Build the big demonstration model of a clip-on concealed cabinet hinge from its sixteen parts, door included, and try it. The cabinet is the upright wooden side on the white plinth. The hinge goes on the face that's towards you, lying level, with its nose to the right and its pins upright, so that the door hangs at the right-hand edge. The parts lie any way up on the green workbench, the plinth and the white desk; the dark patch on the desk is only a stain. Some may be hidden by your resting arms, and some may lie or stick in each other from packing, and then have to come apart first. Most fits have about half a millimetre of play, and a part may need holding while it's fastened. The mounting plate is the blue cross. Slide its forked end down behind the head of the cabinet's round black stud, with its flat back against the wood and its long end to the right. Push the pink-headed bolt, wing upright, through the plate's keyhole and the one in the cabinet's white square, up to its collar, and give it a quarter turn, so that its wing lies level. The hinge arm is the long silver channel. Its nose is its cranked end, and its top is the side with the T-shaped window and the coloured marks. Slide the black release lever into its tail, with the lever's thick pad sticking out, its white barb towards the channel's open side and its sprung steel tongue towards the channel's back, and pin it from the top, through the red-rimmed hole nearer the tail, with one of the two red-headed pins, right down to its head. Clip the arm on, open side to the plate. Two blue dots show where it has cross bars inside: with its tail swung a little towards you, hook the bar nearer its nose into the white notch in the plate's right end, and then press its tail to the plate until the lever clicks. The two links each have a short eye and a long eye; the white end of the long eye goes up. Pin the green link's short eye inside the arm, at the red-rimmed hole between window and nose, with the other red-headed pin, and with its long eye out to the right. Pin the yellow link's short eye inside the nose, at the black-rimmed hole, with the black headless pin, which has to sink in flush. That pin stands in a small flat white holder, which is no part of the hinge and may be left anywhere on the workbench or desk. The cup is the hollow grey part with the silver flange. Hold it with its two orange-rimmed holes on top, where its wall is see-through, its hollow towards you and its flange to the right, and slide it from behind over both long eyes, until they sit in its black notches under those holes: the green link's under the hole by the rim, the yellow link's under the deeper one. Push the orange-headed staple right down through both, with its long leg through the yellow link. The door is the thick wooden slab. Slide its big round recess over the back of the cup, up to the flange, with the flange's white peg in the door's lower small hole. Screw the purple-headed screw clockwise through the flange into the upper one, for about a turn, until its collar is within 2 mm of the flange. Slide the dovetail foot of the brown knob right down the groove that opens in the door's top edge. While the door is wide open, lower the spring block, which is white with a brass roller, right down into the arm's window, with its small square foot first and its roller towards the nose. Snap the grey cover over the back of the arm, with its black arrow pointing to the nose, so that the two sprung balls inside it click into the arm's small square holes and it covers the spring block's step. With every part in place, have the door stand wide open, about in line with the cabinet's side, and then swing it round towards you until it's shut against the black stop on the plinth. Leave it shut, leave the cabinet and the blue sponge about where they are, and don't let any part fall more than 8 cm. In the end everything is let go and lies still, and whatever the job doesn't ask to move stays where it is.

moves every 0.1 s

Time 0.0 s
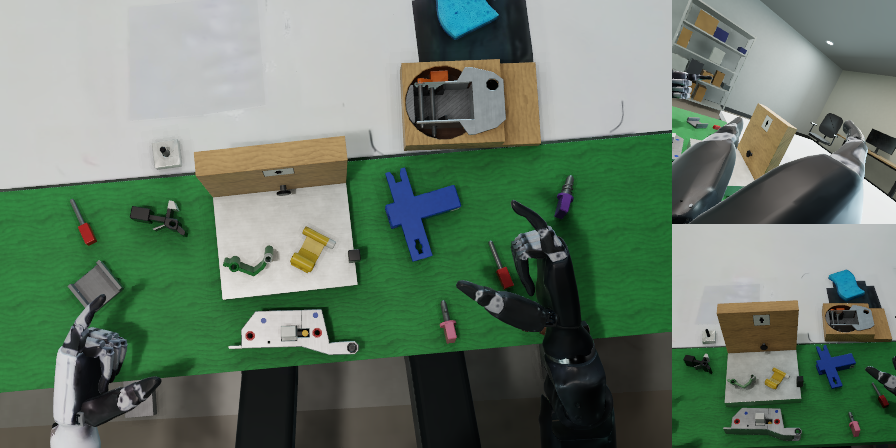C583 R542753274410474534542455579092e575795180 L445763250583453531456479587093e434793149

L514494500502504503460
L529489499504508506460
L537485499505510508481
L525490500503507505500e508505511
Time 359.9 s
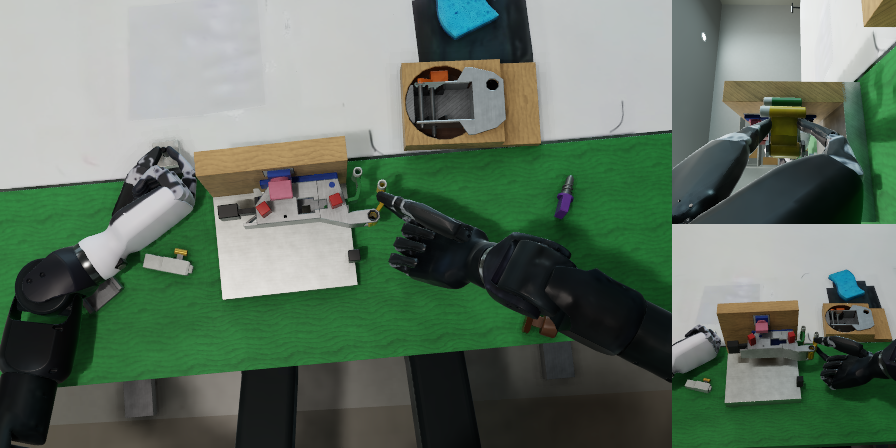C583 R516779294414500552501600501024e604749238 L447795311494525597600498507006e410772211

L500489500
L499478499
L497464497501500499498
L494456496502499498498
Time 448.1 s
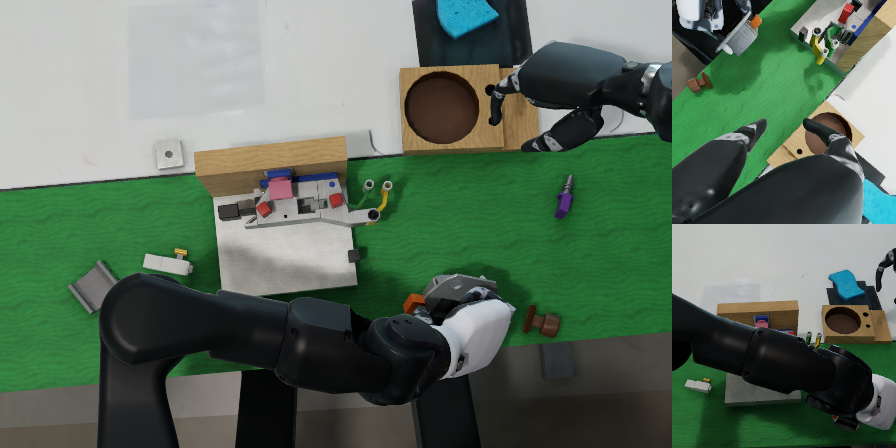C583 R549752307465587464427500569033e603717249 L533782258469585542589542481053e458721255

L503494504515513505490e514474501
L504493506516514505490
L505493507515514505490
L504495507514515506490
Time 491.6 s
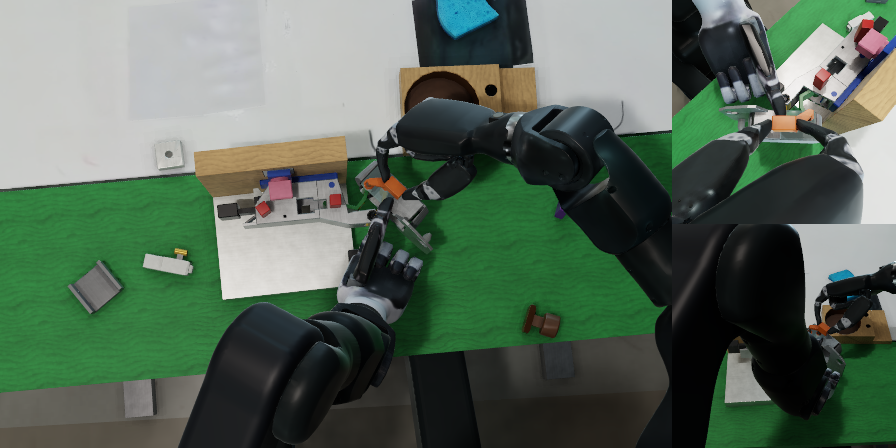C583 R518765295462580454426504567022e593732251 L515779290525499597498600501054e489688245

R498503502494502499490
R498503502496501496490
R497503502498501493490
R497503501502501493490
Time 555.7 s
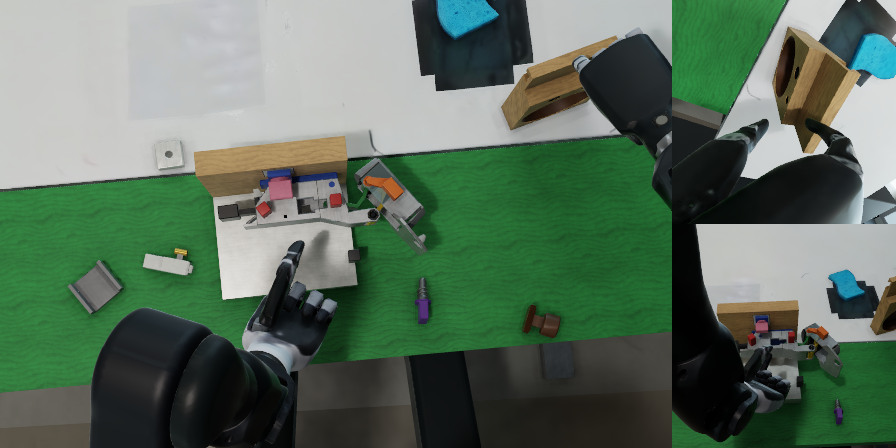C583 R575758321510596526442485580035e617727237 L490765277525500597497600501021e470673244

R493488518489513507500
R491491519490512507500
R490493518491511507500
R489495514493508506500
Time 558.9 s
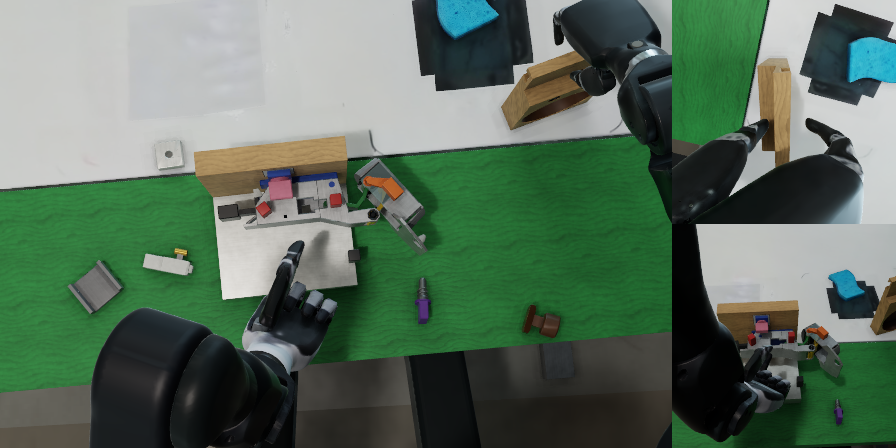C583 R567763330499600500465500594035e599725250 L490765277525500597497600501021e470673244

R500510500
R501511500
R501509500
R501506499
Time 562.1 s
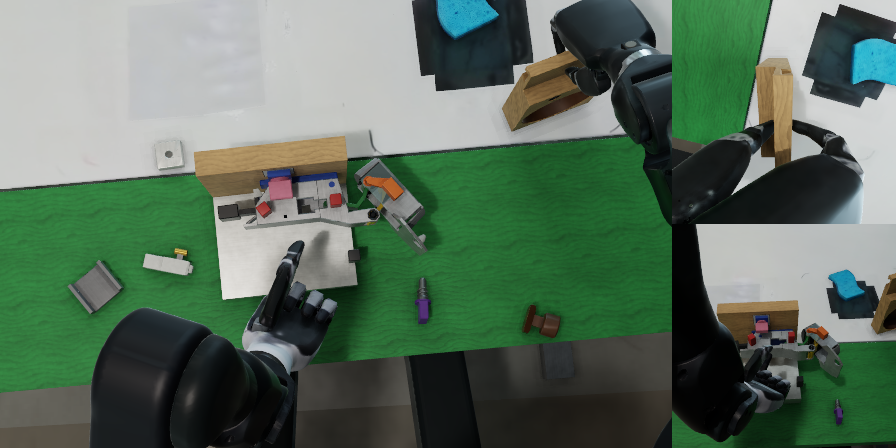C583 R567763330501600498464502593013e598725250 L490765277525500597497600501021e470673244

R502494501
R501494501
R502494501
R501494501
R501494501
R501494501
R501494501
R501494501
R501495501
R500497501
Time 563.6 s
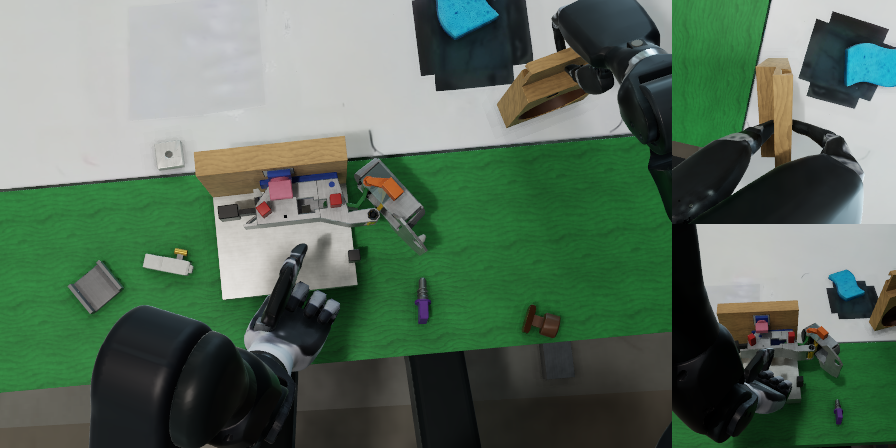C583 R566760330494600500465498594013e600726249 L493766277528498596500600502002e470675245

R507498495502505511491 L528518500501508492500
R509502494502506510491 L530520499500508491500
R507502493502507511491 L533519500501508490500
R506502493502506510491 L529517500502507490500
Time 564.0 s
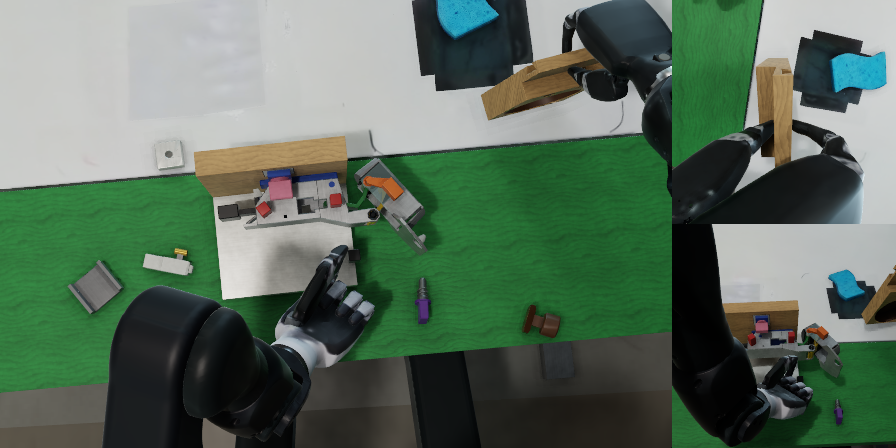C583 R567758328479598505473489596013e605730246 L505772278539491592513599504000e471685249

R506504492502505510491 L530518500502507490500
R505504492502506512491 L532520500501507489500
R505505492502505511491 L530518500501506490500e498533509
R504507489502506512491 L524515502500504492500e497527507
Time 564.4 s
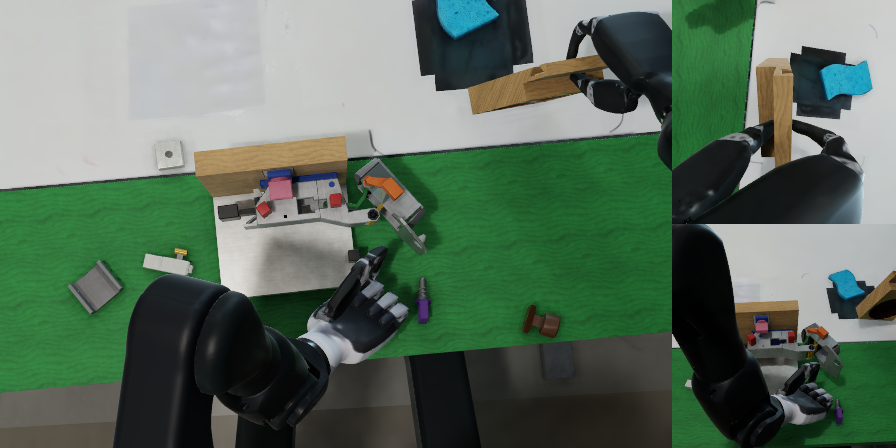C583 R567756326463592511482481597013e610736241 L516778278545484588526596505000e472696252

R503507487503507515491e508533480 L520512504500502494500
R502509485503508516491e506538478 L516507507501501497500
R500517484502508516491 L514504507
R495522481501506516491 L511501505
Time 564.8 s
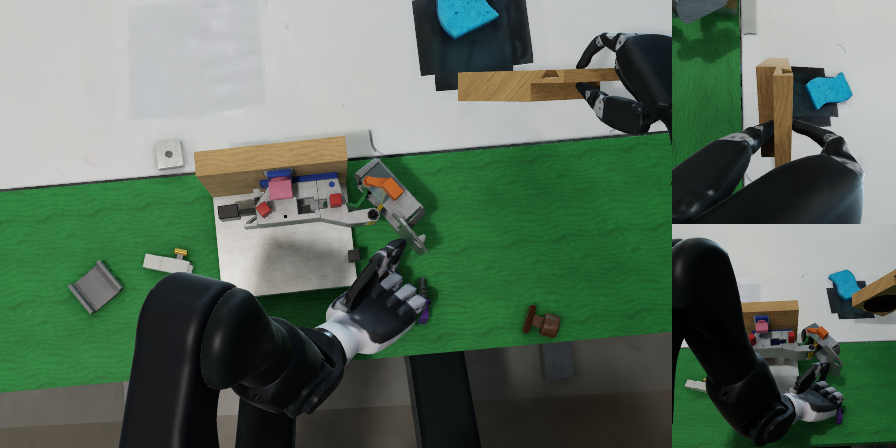C583 R568754323445580523499472596013e611747233 L521780281545481587530595505000e473700253

R494521480501506517491 L509500503
R493520480502507517491 L508500501
R490522479502507517491 L507500501
R479531477500505519491 L506500501
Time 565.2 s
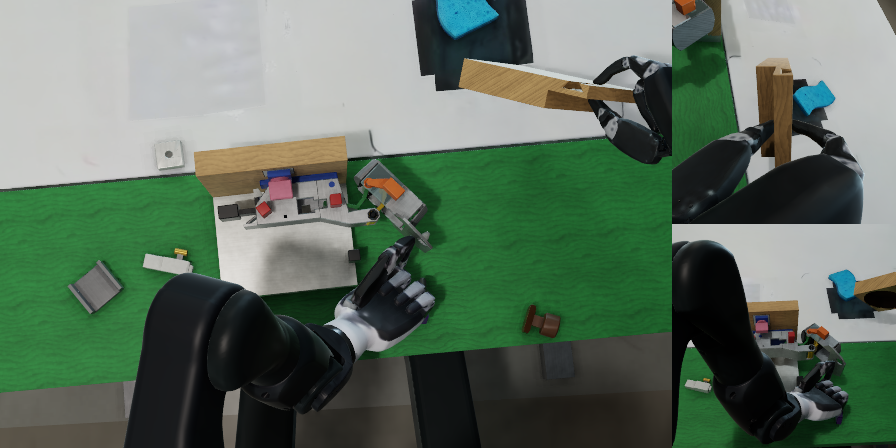C583 R571754318433565537517465592013e604765225 L524780281546481587530595505000e474701253

R469534474499502520491 L506500502
R475529476501504520491 L505500501
R480524477503506520491 L503499501
R481524476503506519491
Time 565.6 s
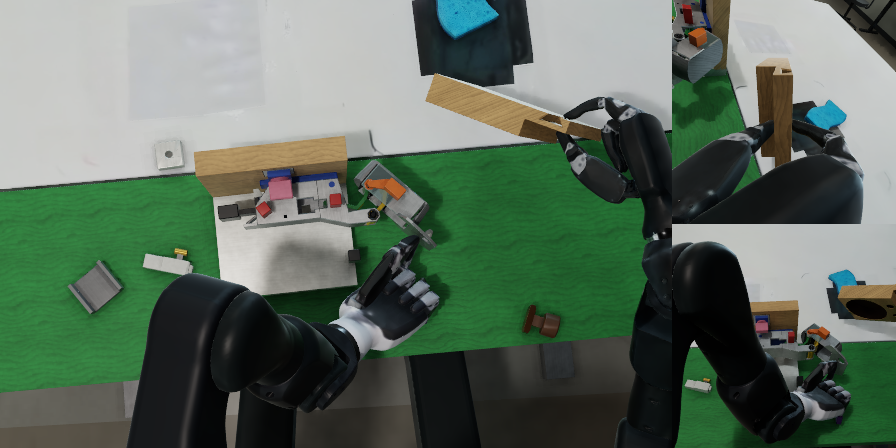C583 R565761310423545545533468589013e589781215 L525780282546481587530595505000e475701253

R478524474502505519491
R478523474503506519491e439530464
R478523474503506520491e433526463
R472523475503505520491
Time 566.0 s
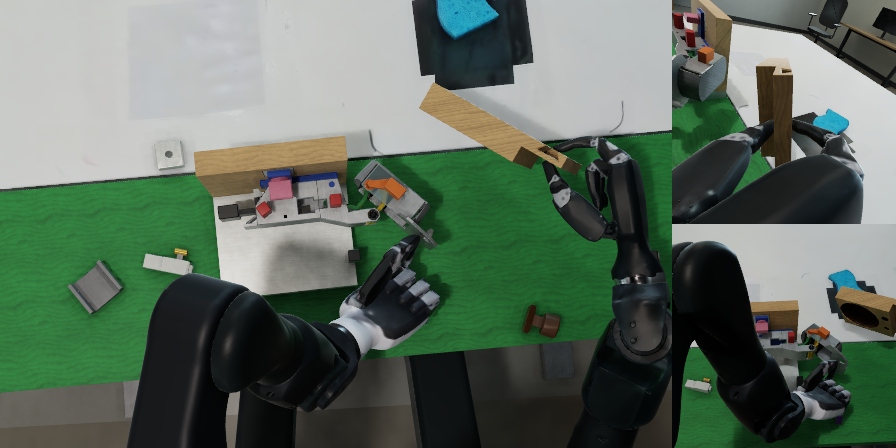C583 R561767303420524555549472583013e572790203 L525780282546481587530595505000e475701253

R469521477502503517491
R479516481502503514491
R485512484502503511491
R488510487502503509491
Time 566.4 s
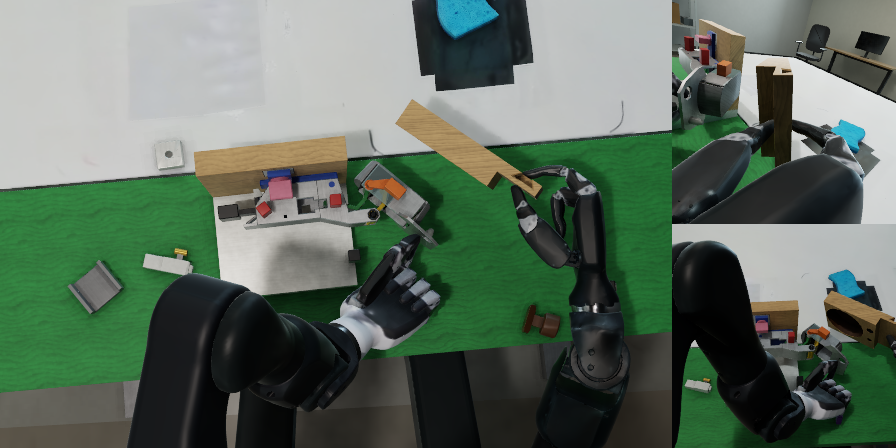C583 R555772297420509559556477579013e559793194 L525780282546481587530595505000e475701253

R489508490501502507491
R490507491501501506491
R492505492501501505491
R493504492501502505491
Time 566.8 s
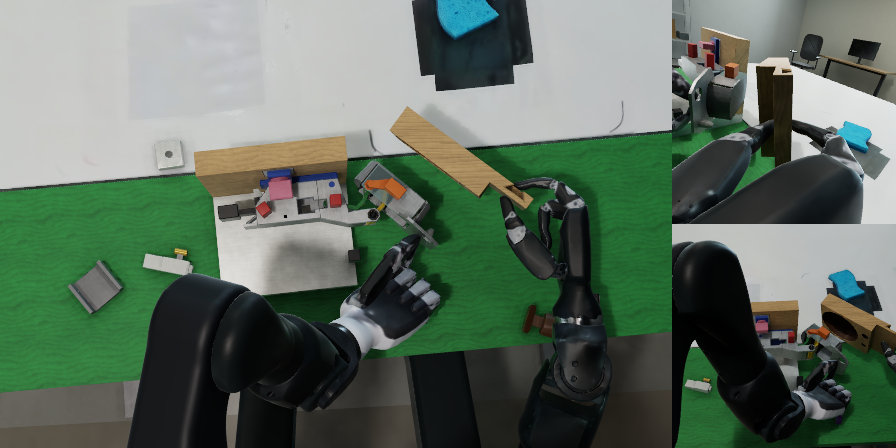C583 R552774294421503561560480578013e554794190 L525780282546481587530595505000e475701253

R493504493502502505491
R493503494502501505491e501502488
R495502496501500503491e505502491
R498502496
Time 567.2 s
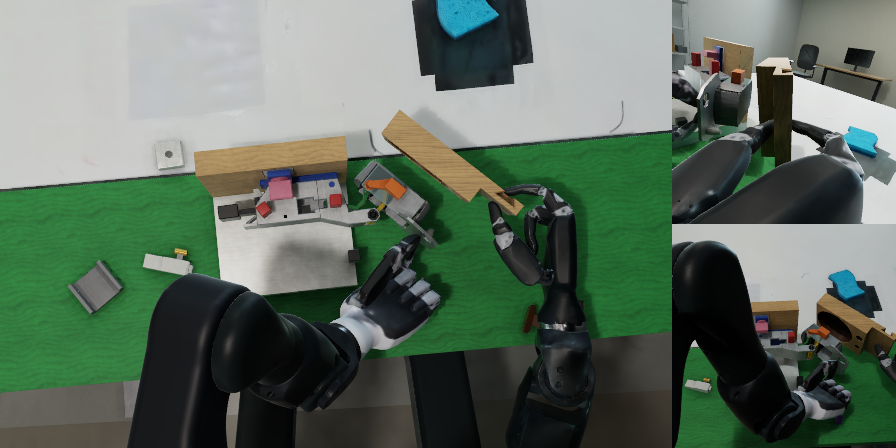C583 R550775293422498562562482577013e552794187 L525780282546481587530595505000e475701253

R504501498
hold
R498499498
R498499498
R498499499
R498498499
R498498499
R498498499
R498498499
R498498499
R498498499
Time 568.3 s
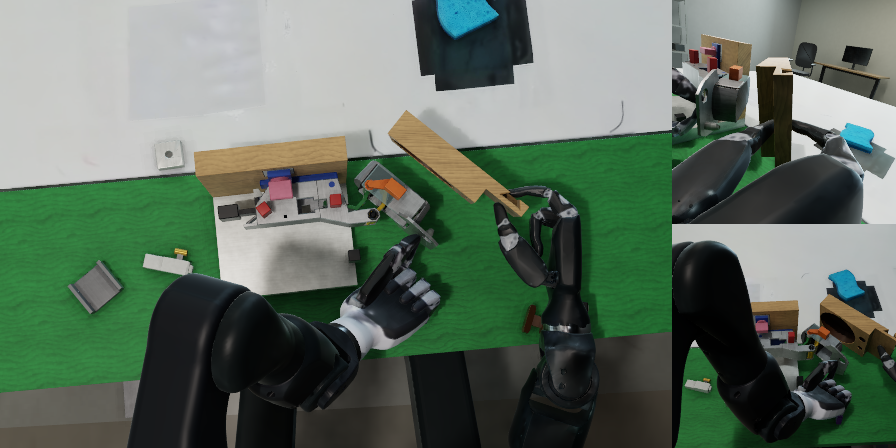C583 R551775293422499563562482576013e553794187 L525780282546481587530595505000e475701253

hold
hold
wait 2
Re485497504
Re472494509
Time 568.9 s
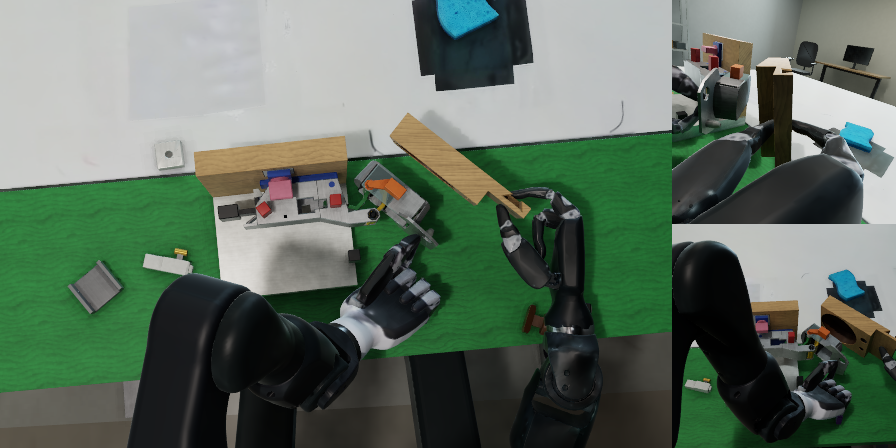C583 R553776292423500563562482576013e551794187 L525780282546481587530595505000e475701253

R496498501e463491513
R487495502501498502491
R486494503501498503491
R492496502
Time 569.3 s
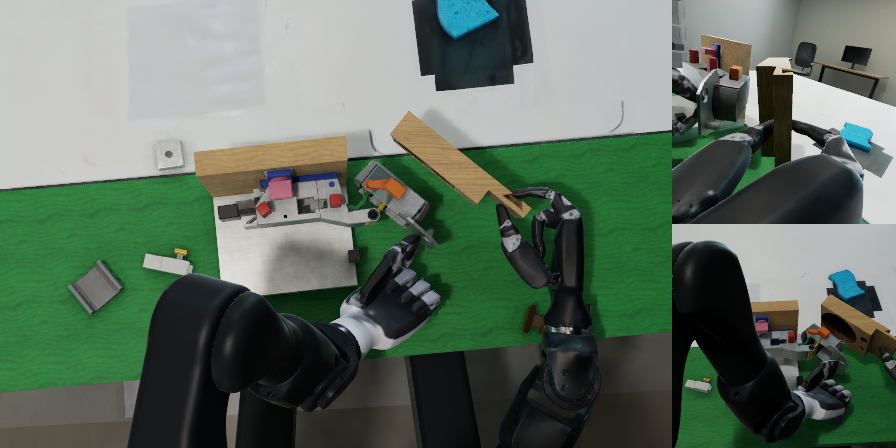C583 R552775292422499563562482576013e543792190 L525780282546481587530595505000e475701253

R497499501
hold
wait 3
R500498501501500499491e504501500
R502492503503500499491e514503499
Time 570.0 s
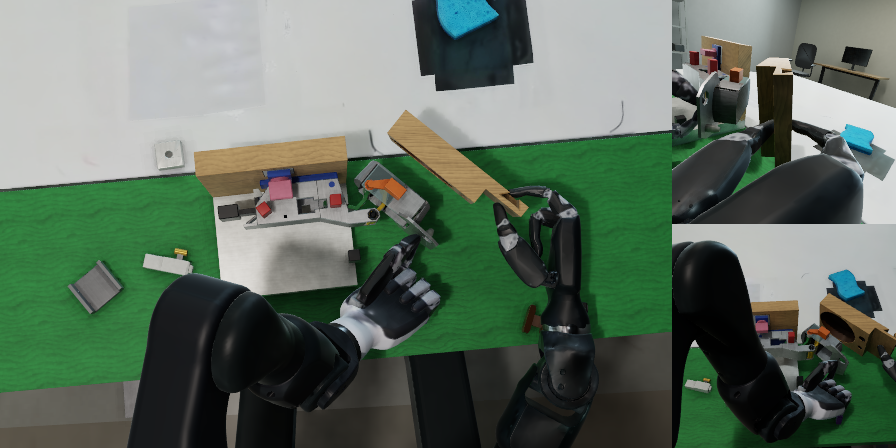C583 R550774293422497563562482576013e544792190 L525780282546481587530595505000e475701253

R504486505505501499491e527506497
R509487505505502499491e541508495
R510493502503501498491e551508493
R510503499500501497491e556506491
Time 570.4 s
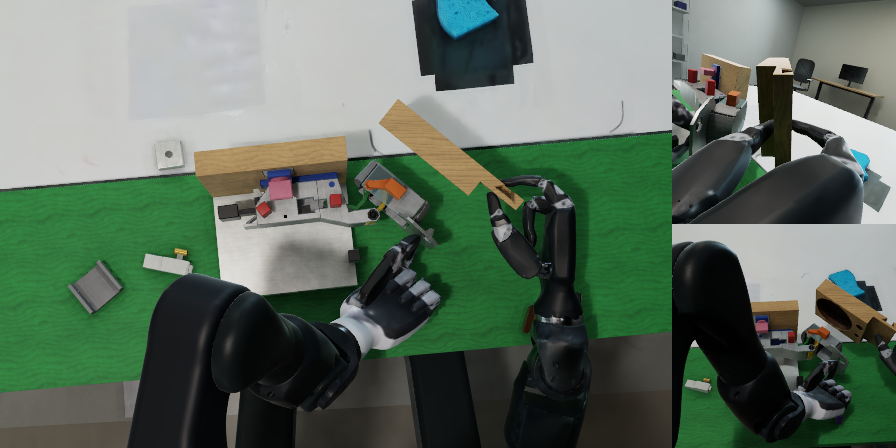C583 R548767294422491562562478575013e556794189 L525780282546481587530595505000e475701253

R510511497497501496491e556503489
R509518495494501496491e553500489
R509520494494501496491e544498491
R510516495496501496491e530498493
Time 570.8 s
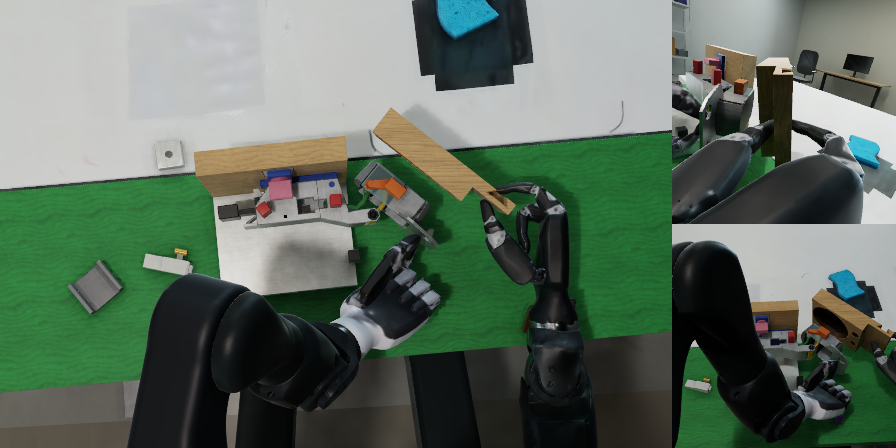C583 R547773293421496562561481577013e571795186 L525780282546481587530595505000e475701253

R510509498498501497491e516498496
R508504499
R504502500
R503502500
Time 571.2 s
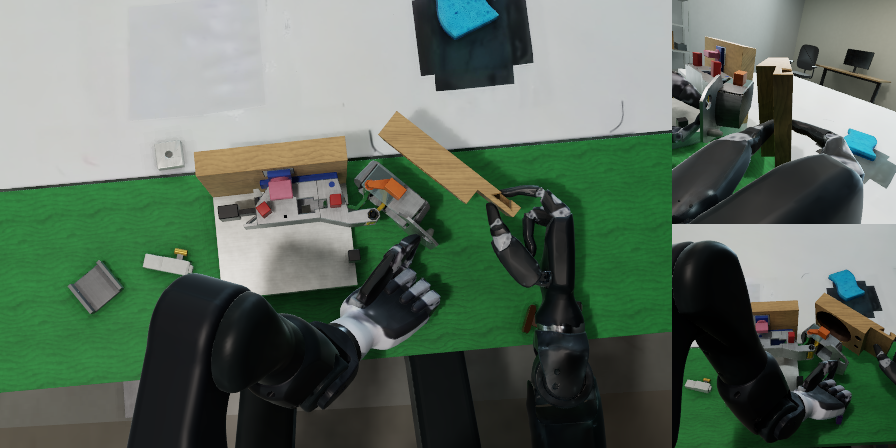C583 R549774292422498562561481577013e575794185 L525780282546481587530595505000e475701253

R502501500
R502501500
R502501500
R502501500
R502501500
R502501500
R502501500
R502501500
hold
R500498500e504499501
R496493501502499500491e513497505
R493487501505498500491e526494510
R493483502506498499491e537489515
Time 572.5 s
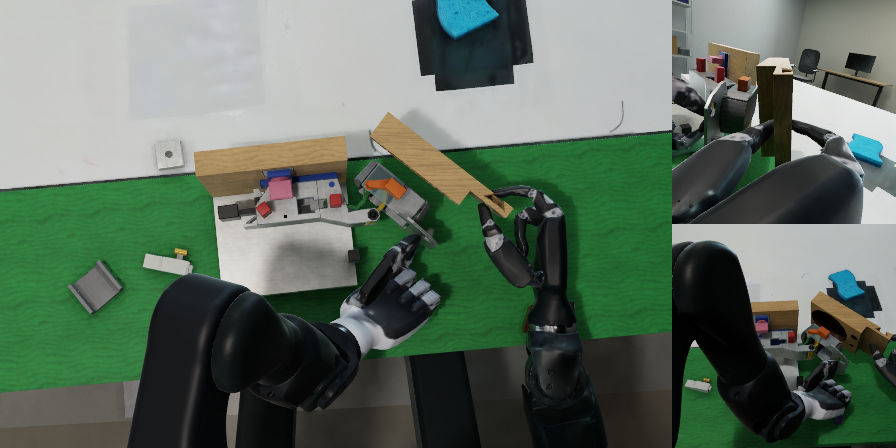C583 R545773292421495561560481577013e581793187 L525780282546481587530595505000e475701253

R499486502505499498491e546484519
R505492502503500498491e550480520
R512498502501501497491e549477519
R517503502499502496491e544476517
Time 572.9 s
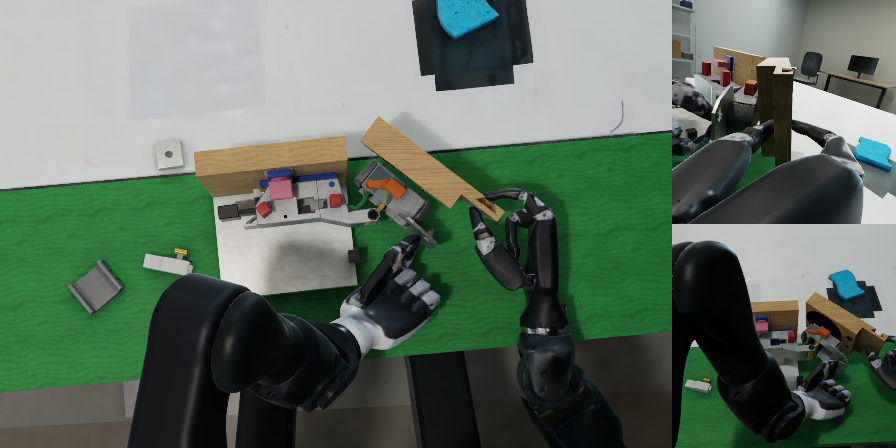C583 R544773291420495560560483578013e596787193 L525780282546481587530595505000e475701253

R519504502499503495491e536478513
R516500502500503496491e524484509
R511495503502501497491e512491505
R504493502
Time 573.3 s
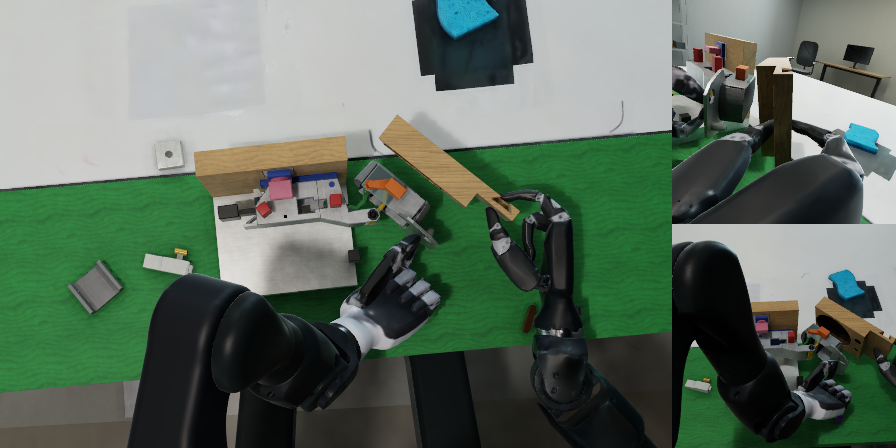C583 R549776291422500563562482577013e604782195 L525780282546481587530595505000e475701253

R501495501
R500496501
R500496501
R499496500
R499496500
R500496501
R499496501
R499496500
R499496500
R500497500
R499497500
R499497500
R500497500
R500497500
R499496500
R499497500
R500497501
R500497500
R499497500
R499496500
R499496500
R500496500
R499497500
R499497500
R497496498
R496495496502500501491
R495496496
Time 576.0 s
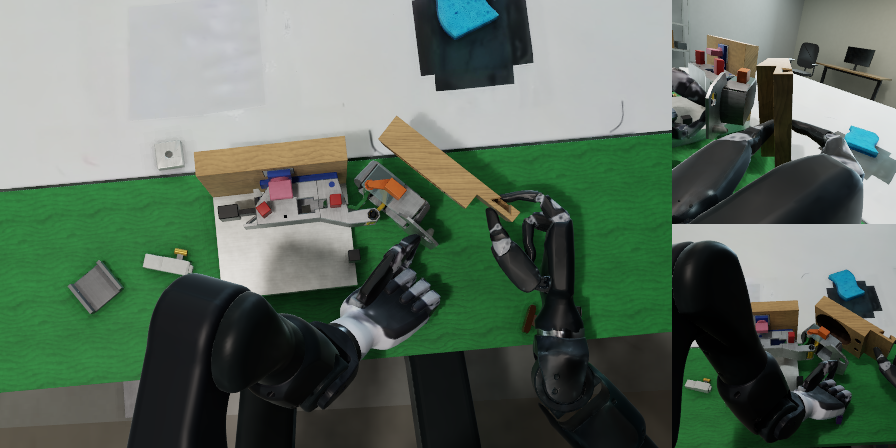C583 R549775291422499562561481577013e605782195 L525780282546481587530595505000e475701253

R495497495
R493496494502499500491
R494496495
R497497497
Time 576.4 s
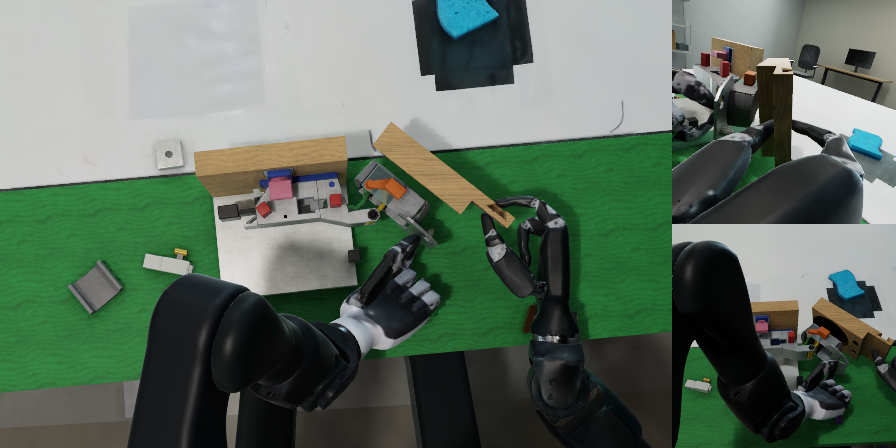C583 R547774289421498562561481577013e604782194 L525780282546481587530595505000e475701253

R499497499
R499498499
R499498500
R499498500
R499498500
hold
R499498500
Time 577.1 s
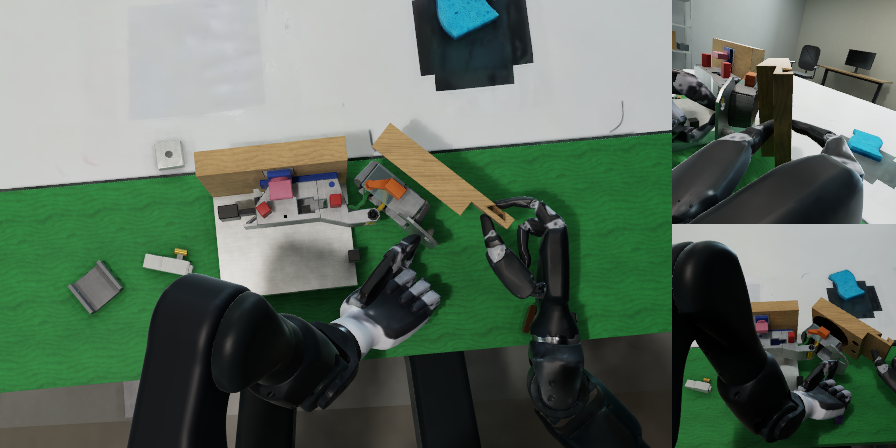C583 R547774289421498562561480577013e604782194 L525780282546481587530595505000e475701253

hold
R498499498
R498500497
R497501496
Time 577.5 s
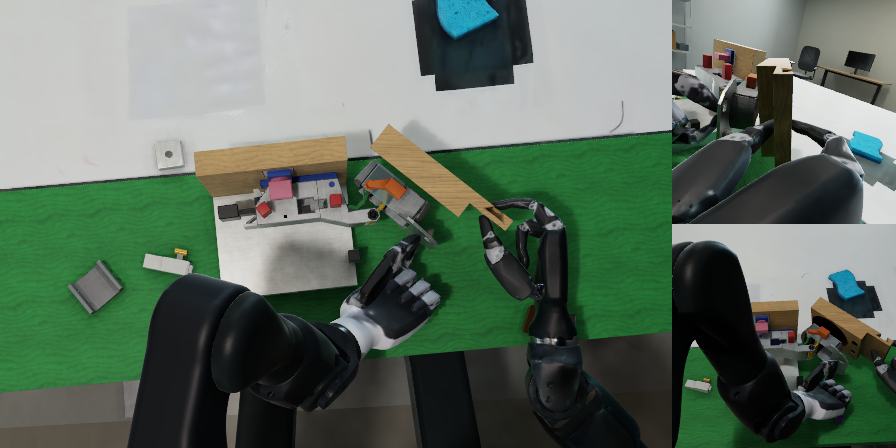C583 R546774289421498562561479577013e604783194 L525780282546481587530595505000e475701253

R497503496
R498502497
R499501498
hold
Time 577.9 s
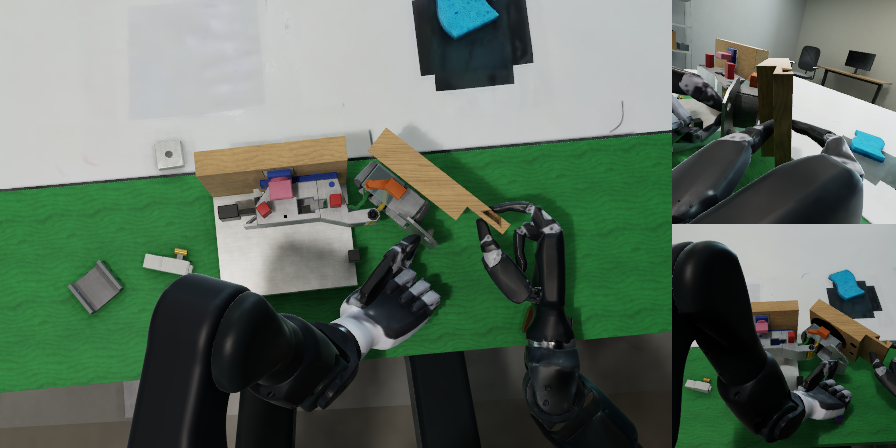C583 R546774288421498562561480577013e603783193 L525780282546481587530595505000e475701253

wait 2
R497501497
R496502495
R495502494501500501491
R497501497
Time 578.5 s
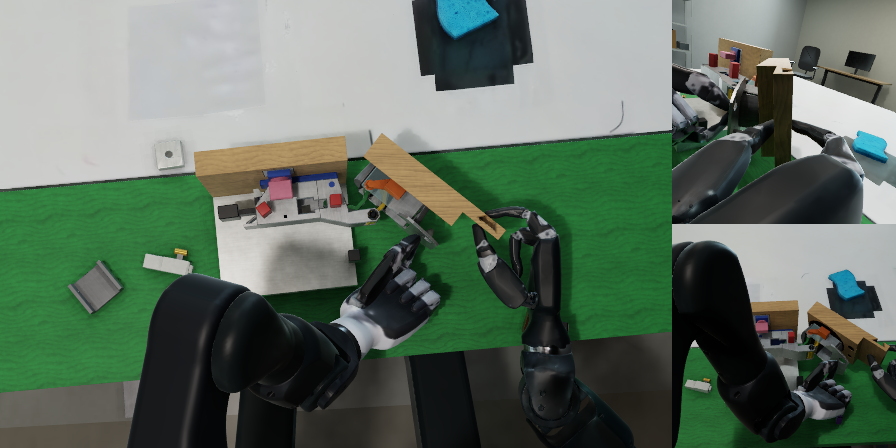C583 R544775286421497562561479577013e603784192 L525780282546481587530595505000e475701253

hold
hold
hold
R501500500
hold
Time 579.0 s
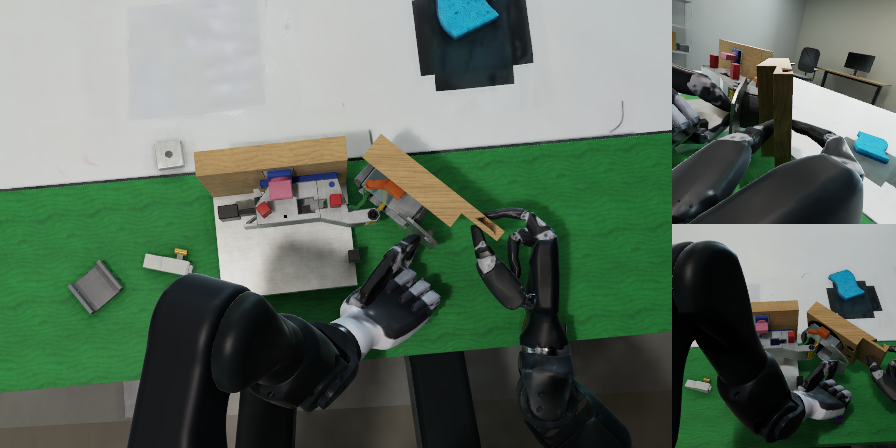C583 R544775286421497562561479576013e602784192 L525780282546481587530595505000e475701253

hold
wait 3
R500501500
R500503501
R500503501
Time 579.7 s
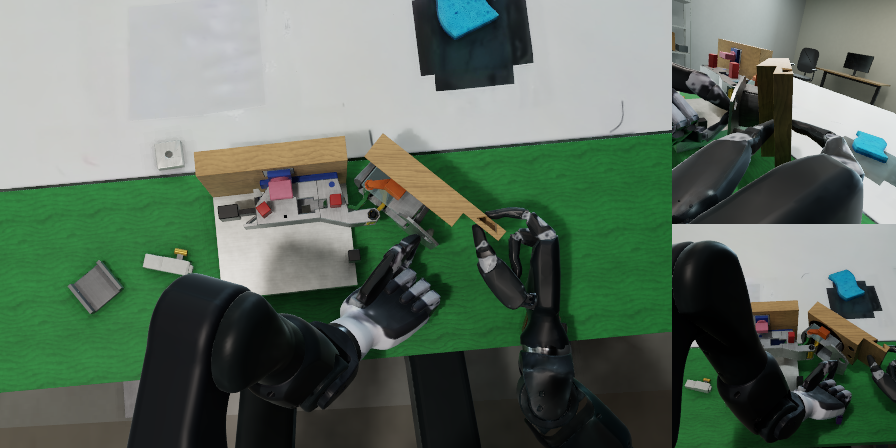C583 R545775286422497562561479576013e602784192 L525780282546481587530595505000e475701253

hold
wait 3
R499501499
R499502499
R499504499
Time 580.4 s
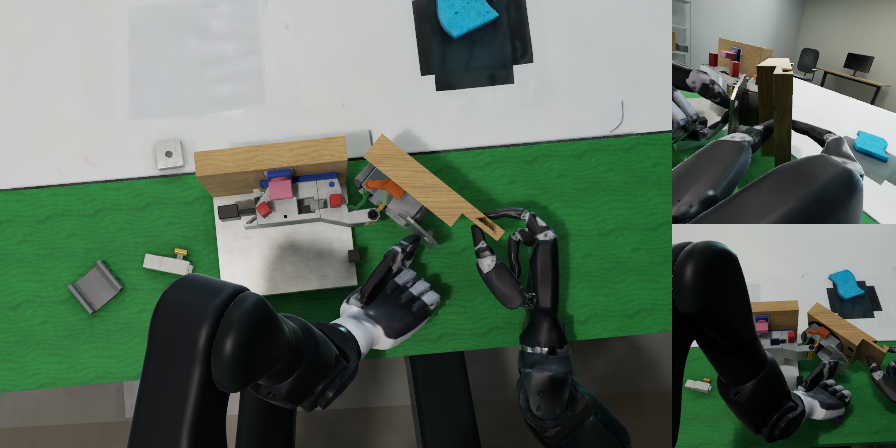C583 R544776286422496562561479576013e602784192 L525780282546481587530595505000e475701253

R500505499
R500504500
R500502500
hold
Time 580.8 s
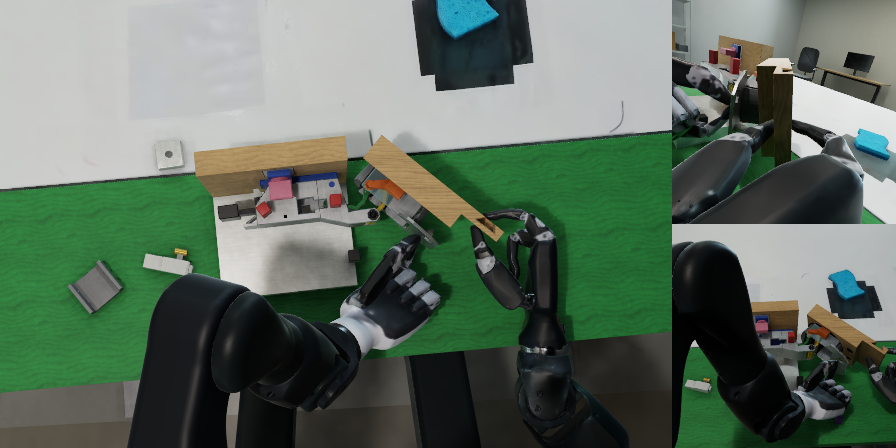C583 R544777286422497562561479576013e602784192 L525780282546481587530595505000e475701253

hold
R500503500
R500506500
R501506500
R500503500
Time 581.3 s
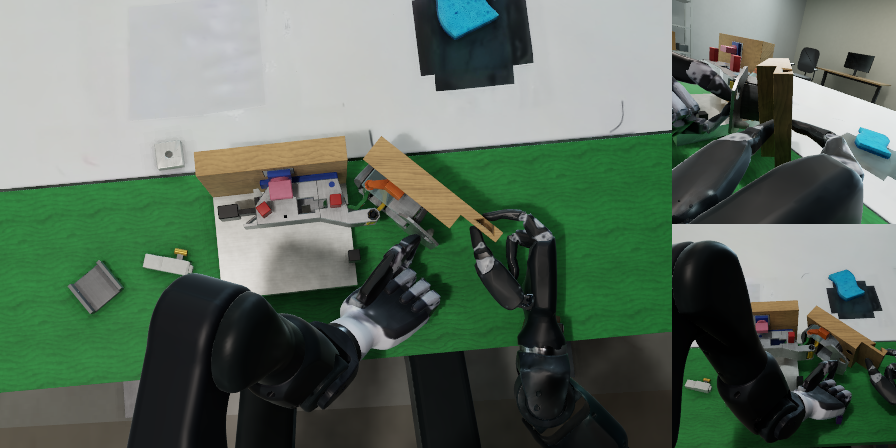C583 R544778286422496562561479576013e601785192 L525780282546481587530595505000e475701253

hold
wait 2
R501504500
R501507501
R501506501
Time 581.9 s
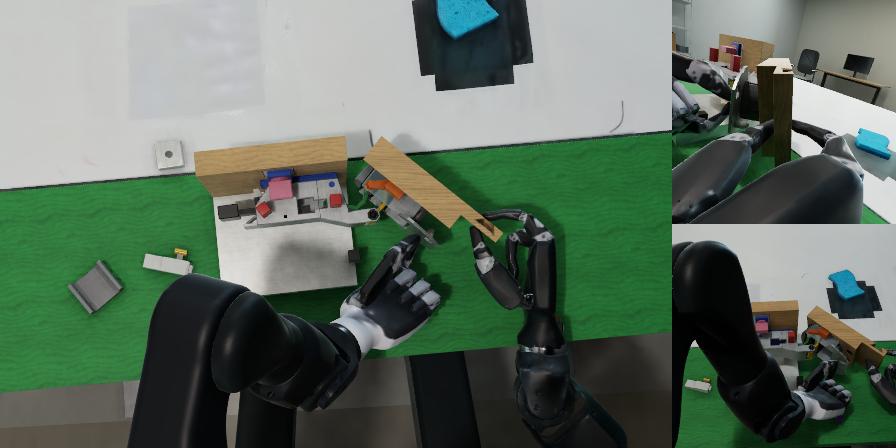C583 R544778286422495562561479576013e601785191 L525780282546481587530595505000e475701253

R501505500
R501504500
R501504500
R501504500
R501504500
R500504500
R501504500
R501504500
R501504500
R501503500
R501504500
R501503500
R501503500
R501503500
R500503500
R500503500
R501503500
R501504500
R501504500
R501503500
R501503500
R500503500
R501502500
R501503500
R501503500
R501506501
R500509501
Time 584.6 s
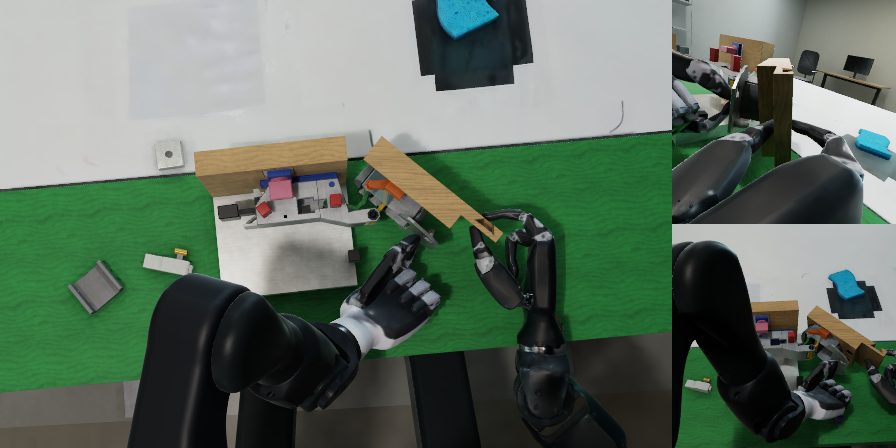C583 R544779286421495562561479576013e601785191 L525780282546481587530595505000e475701253

R500508501
R501507501
R501506501
R501506500
R501506500
R501505501
R501505501
R501505500
R501505500
R501505501
R501505501
R501505500
R501506500
R501505500
R501505501
R501505501
R501505501
R501505500
R501505500
R501504500
R501504500
R501504501
R501504501
R501504500
R501504500
R501504500
R501507501
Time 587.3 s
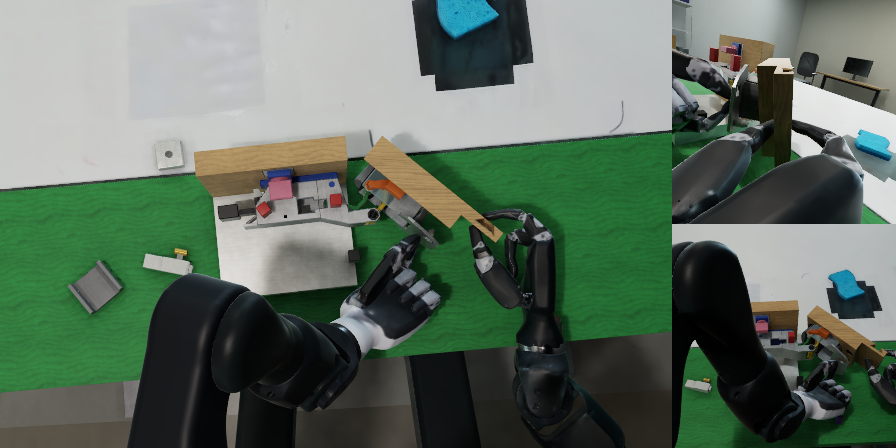C583 R544779286421494562561478576013e600785191 L525780282546481587530595505000e475701253

R501510501
R501509501
R501508500
R501507500
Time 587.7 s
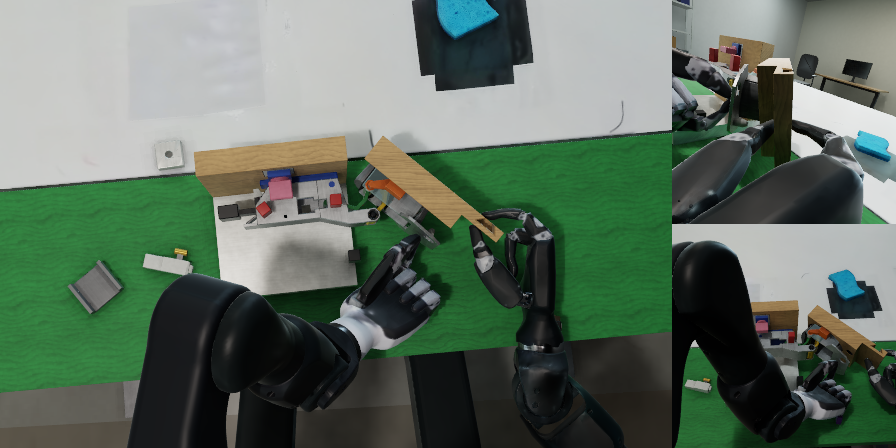C583 R544779287421493562561478576013e600785192 L525780282546481587530595505000e475701253

R501507500
R501508500498501498491
R501507500
R500508500497500499491
R500508500497500499491
R501507500
R501507500
R501508500
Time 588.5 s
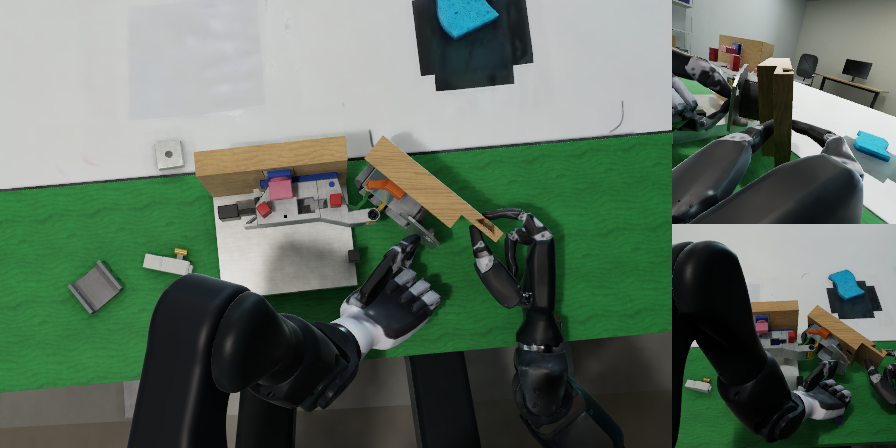C583 R544779287422493562561478576013e600785192 L525780282546481587530595505000e475701253

R501508500
R501507500
R501507500
R501508500
R500508500
R500507500
R501507500
R501508500
R501508500
R501507500
R501507500
R501507500
R500508500
R500507500
R501507500
R501506500
R501505499
R500506498495500501491
R499506497492499504491
R499507497491499505491
